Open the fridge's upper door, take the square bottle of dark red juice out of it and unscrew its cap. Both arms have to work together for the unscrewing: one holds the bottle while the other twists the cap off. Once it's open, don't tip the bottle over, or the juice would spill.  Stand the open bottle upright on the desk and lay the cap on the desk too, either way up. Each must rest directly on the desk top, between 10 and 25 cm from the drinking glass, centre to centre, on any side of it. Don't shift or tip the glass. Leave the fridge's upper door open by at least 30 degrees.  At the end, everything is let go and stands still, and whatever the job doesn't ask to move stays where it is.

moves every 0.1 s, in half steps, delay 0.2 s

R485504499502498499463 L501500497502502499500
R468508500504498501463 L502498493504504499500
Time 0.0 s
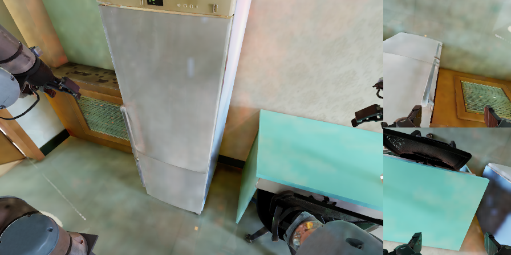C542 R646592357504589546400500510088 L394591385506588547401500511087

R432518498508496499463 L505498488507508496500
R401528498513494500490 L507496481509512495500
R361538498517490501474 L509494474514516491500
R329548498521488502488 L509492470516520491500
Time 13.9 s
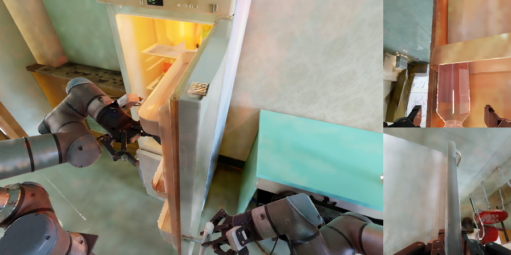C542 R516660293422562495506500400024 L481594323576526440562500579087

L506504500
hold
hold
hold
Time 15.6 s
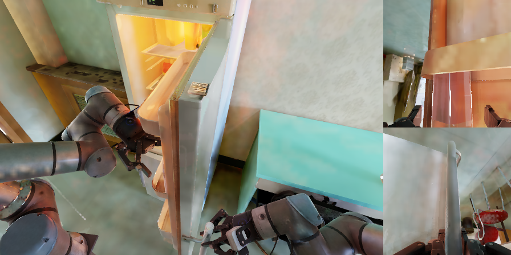C542 R516660293422562495506500400024 L490600318573526437566500576087

L538520467
L528514474
L518510484500500500460
L510506491500500500460
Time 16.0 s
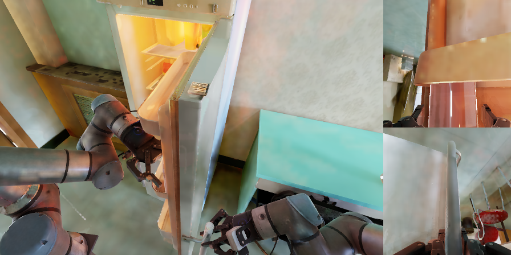C542 R516660293422562495506500400024 L495603313573526437565500576081

L505504494500500500460
L501504497
L499504498498500501460
L499502498498500501460
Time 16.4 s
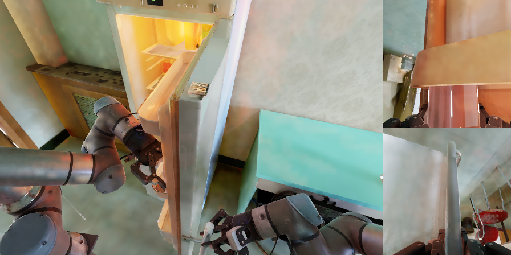C542 R516660293422562495506500400024 L497604311573526437565499576069

L499498498499500503460
L498494501
L496482501
L496470501
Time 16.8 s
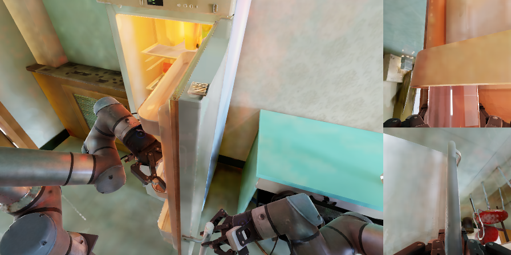C542 R516660293422562495506500400024 L497604311574526437565500576068

L493454504
L493442504
L476442510501492497490
L460444513501482497490
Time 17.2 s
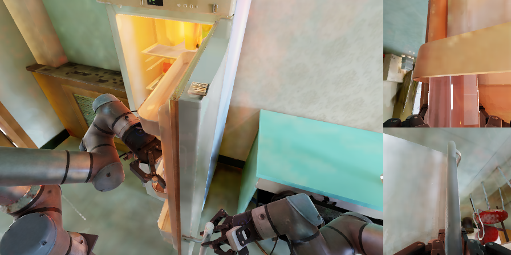C542 R516660293422562495506500400024 L497601311573526437565501576068

L432456517501466497490
L408470521500454500490
L390482523500444500490
L378488524500436500490
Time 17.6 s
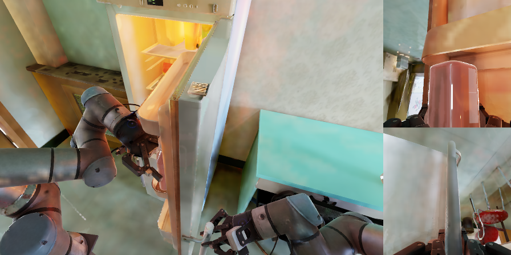C542 R516660293422562495506500400024 L492595313577526442560500580068

L386492524500440500490
L396494523499444498490
L418498518499456498490
L435500514499466498490
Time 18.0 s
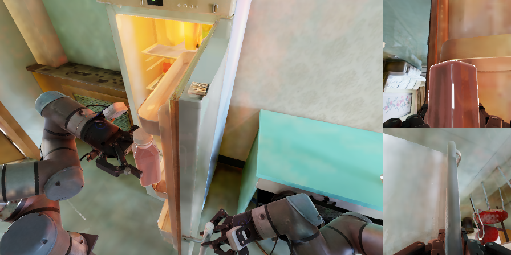C542 R516660293422562495506500400024 L479592315589526462539500592068

L457500510500478500490
L475500506500486500490
L486500502500492500490
L492500502
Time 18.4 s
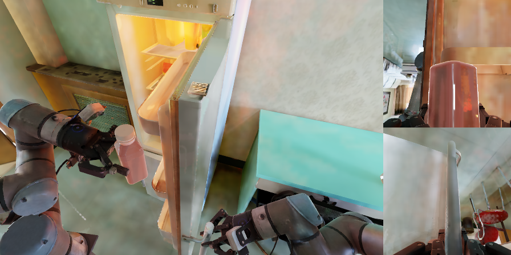C542 R516660293422562495506500400024 L471592317594526477524500597068

L496502501
hold
hold
hold
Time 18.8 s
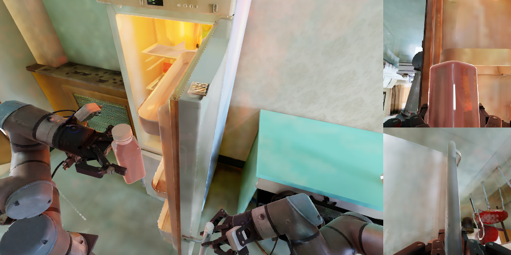C542 R516660293422562495506500400024 L469592317594526479522500598068

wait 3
R498500501 L487496511500496500490
R496500501 L473494521500492500490
R490500501 L451492537500484500490
R486500502501504502490 L432488549500476500490
R476500503501506502490 L417486556500470500490
R466500505501508504490 L408486561500466500490
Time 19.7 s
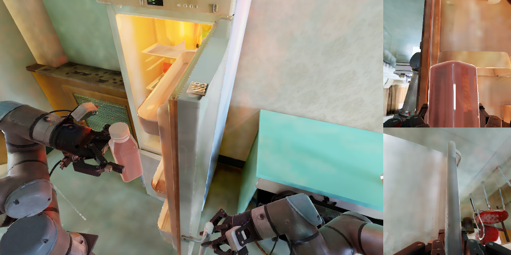C542 R515660293422562496506500400024 L466592320595526482518500598068

R449500506499512504490 L401486559500462500490
R433500509500514506490 L399486557500460500490
R410498514501520508490 L396488554500456500490
R391498520501524510490 L395488552500456500490
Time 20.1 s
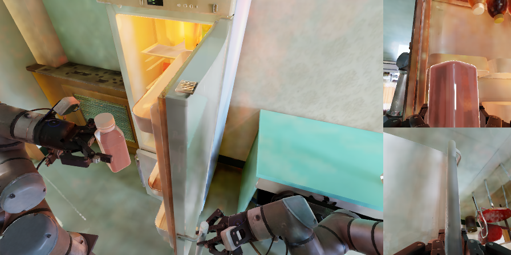C542 R511660294421561498503501400024 L456591327596526496505500600068

R367498532502530512490 L392490551500454500490
R350498542500534513490 L391490547500454500490
R339498554500538515490 L389492546500452500490
R333498564500538515490 L388492544502450499490
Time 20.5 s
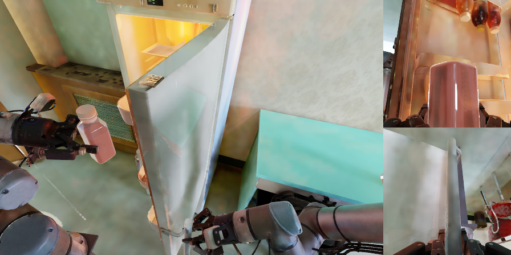C542 R499660297419559506493501400024 L443590334596526513486500599068

R335498574502540514490 L387492540502450499490
R338498583502540514490 L386494538502448499490
R343498592504540513490 L386494536500448500490
R347498599504540513490 L385494535500448500490
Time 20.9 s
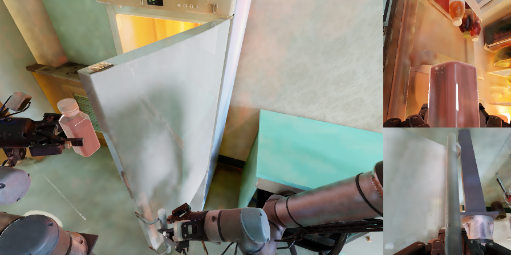C542 R479660304418555519478500403024 L430589339591526533466500594068

R352498608504540513490 L393496532500450500490
R358498615504540511490 L400496528500454500490
R365498623506540511490 L415496523500462500490
R371498629505540509490 L428498519500468500490
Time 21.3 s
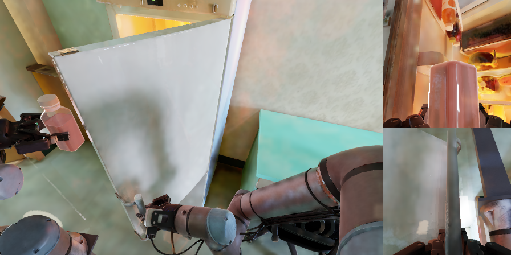C542 R461659316420550533462500408024 L416589344582526551447500585068

R377498636505540509490 L447498513500476500490
R386498641505540509490 L461498510500482500490
R394500647504540507490 L475498506500488500490
R399500652504540507490 L485496505500492500490
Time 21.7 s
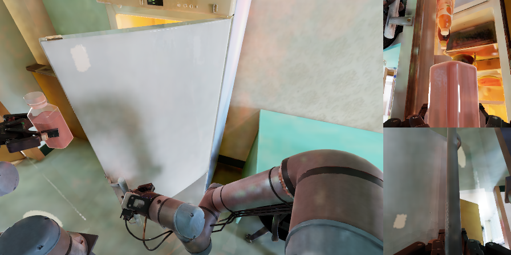C542 R445659332425546547447500415024 L407589346573526563435500576068

R417500640504536505490 L492496502
R430500629504532505490 L496498501
R447500605503526503490
R460500584503520503490
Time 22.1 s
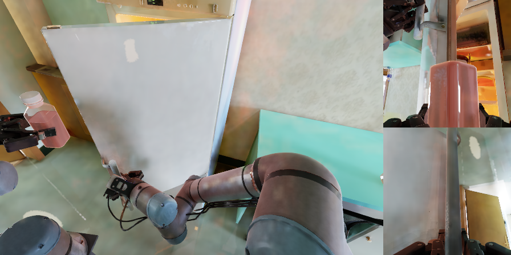C542 R433659350433543560433500425024 L405589347571526565432500573068

R473500561503514501490
R482500542503510501490
R489500525501506502490
R494500514
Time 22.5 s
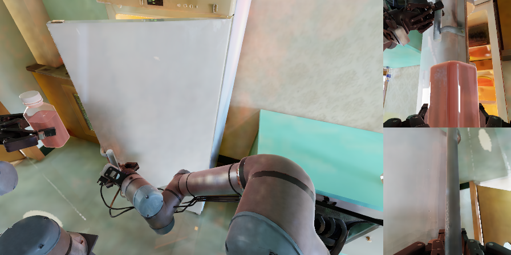C542 R427659361438542567427500432024 L405589347571526566432500573068

R496500508
R497500503
hold
hold
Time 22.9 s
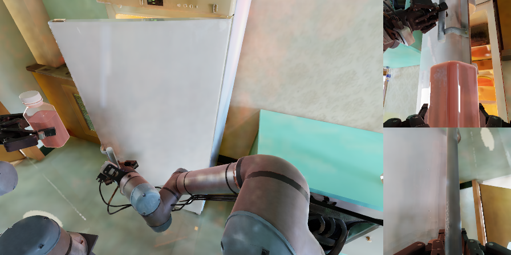C542 R426659363439541568425500434024 L405589347570526566432500573068

hold
hold
R499500498500500500522
R499500498500500500522
R509494489500500500522 L502500499
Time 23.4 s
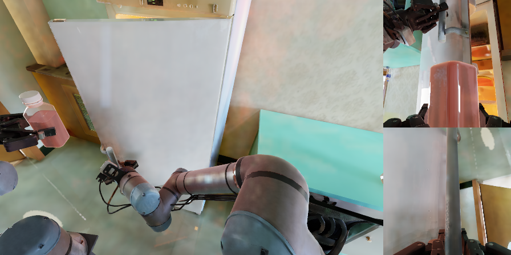C542 R426659363440541568425500434024 L405589347570526566432500573068

R517488480500500500522 L502500499500502500490
R541474458500500500519 L506500498500504500490
R561458441 L511500496500506500490
R606440437495504497500 L520500491500512500490
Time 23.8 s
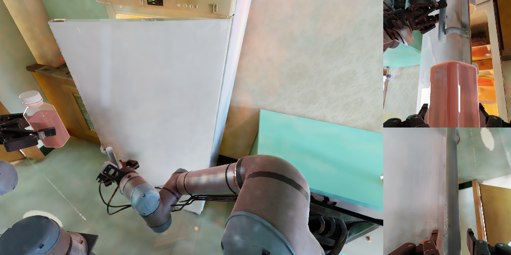C542 R427659362440541568425500434044 L405589347571526566432500573068

R646424439489510493500 L529500486500516500490
R680412453484516490500 L550498478500526500490
R705408466481520487500 L567498468502536499490
R720406478479522486520 L602498453502554499490
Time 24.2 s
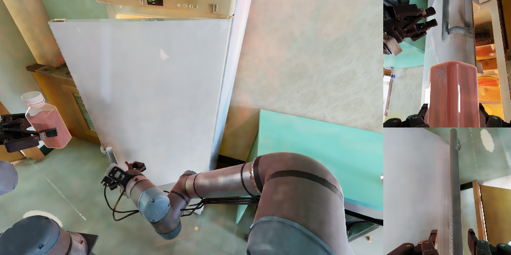C542 R437652355441543568424500435046 L407589346573526563435501576068

R726408485476524485520 L632500439502568499490
R729408488476524485520 L664502421500584500490
R730410490476524485520 L687508407500596500490
R732414491474524485509 L699516393500602500490
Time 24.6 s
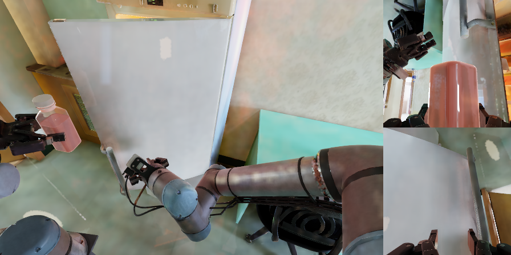C542 R462641352450552569419499442052 L418588341585526547452500588068

R733416493474526485500 L706520384500602500490
R735424494472526486500 L709534385500592500490
R737430498470526486500 L710544387498582501490
R740440501469528487500 L714558415498558501490
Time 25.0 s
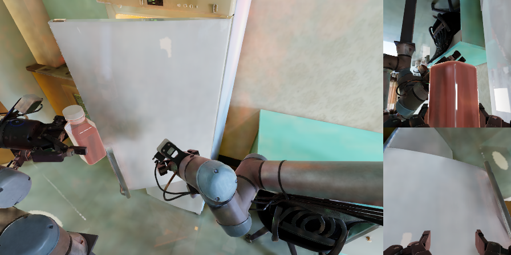C542 R490629352461562568413499450066 L442590330596526509491500600068

R741448505467528489500 L718568439497538499490
R742458509467528489500 L720578474499514498490
R743466511465528490500 L721584501499494498490
R744476515464528493500 L718588525499478498490
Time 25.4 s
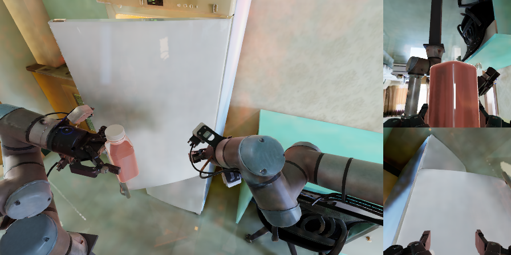C542 R518621353472572563408498461066 L467596320595527482519500598068

R743482519462530493500 L716592540499468498490
R744488521462530493500 L714592552498464501490
R743490523463530495500 L714594558498462501490
R741490526463530495500 L713592562500462500490
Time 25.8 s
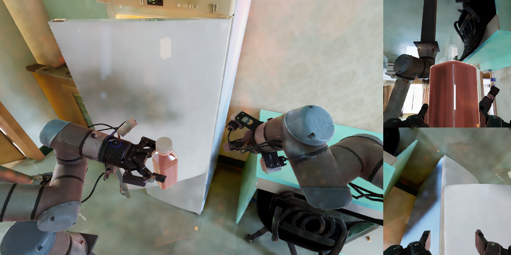C542 R548617355482582554404497473066 L494606322596526488513500599068

R741490526463530495500 L712592565499462498490
R739490527463530495500 L711594569499466498490
R741490526463530495500 L712592571499468498490
R740494528461530496500 L711592576500472500490
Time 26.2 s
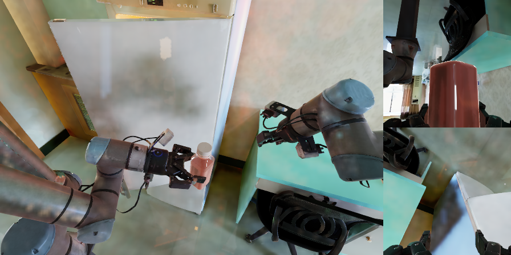C542 R577616359491590542401497486066 L520617330596526503497500600068

R741498530461532496500 L711590577500474500490
R735516540460536498500 L710590580500478500490
R732532550458540499500 L711588582500482500490
R703554557458542501500 L710586586500486500490
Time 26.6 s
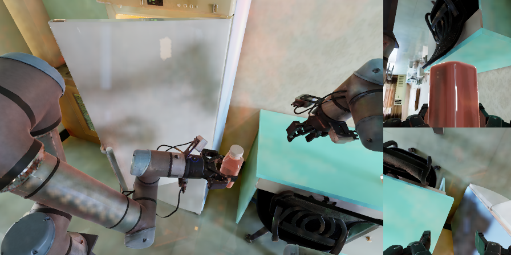C542 R606615363497596528400498499066 L546628338595526514485500599068

R676572564461544502500 L709584589500488500490
R635578560468540504500 L709584591500490500490
R600580556472536505500 L708582593500492500490
R569568545480528504500 L708582593500492500490
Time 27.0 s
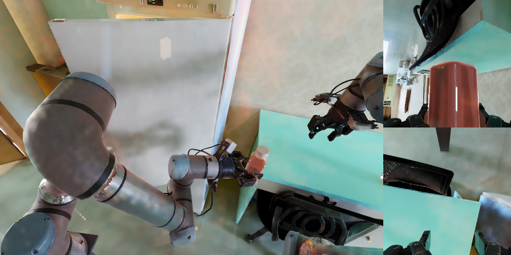C542 R631621370501599512401499516066 L571638348594526520479500598068

R547556535484520503500 L708582593500494500490
R529538524490514501500 L708580593500494500490
R517522514494508500500 L708580593500494500490
R509512508 L707586589
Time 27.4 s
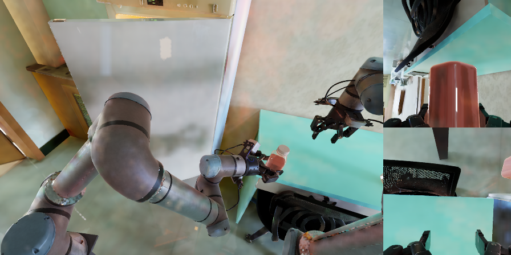C542 R640629376500600502404500528066 L597647359594526523476500597068

R505506503 L704592588500494500490
R503504501 L686594575
L668596566
L636586551
